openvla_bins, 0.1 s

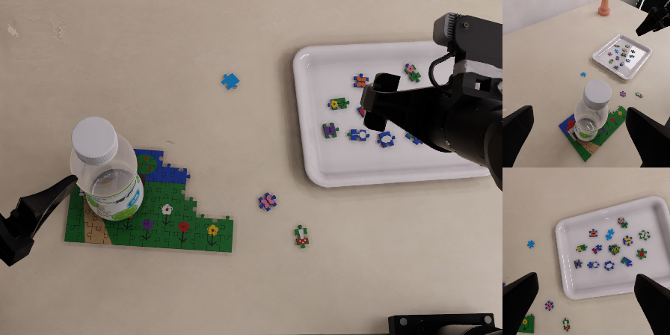R 174 -65 727, -21 -23 95, 95 17 26, 100. L -197 -18 585, 52 -39 76, 72 68 -14, 100. Camera 836, 9 -27 -96

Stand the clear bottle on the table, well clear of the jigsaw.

123 128 139 115 131 127 255 130 129 128 126 126 131 255
